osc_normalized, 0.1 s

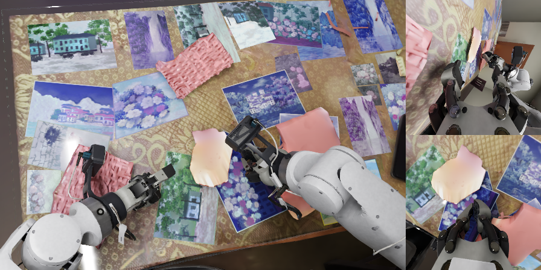R 356 -64 41, 35 35 -87, 71 -71 0, 0. L 310 123 80, 52 -75 -41, 24 -34 91, 65. Camera 155 185 853, 30 -18 -94, -4 -98 18

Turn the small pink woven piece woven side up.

[0.000, 0.000, 0.000, 0.000, 0.000, 0.000, 1.00, 0.019, -0.039, -0.012, -0.006, -0.006, -0.052, -0.06]
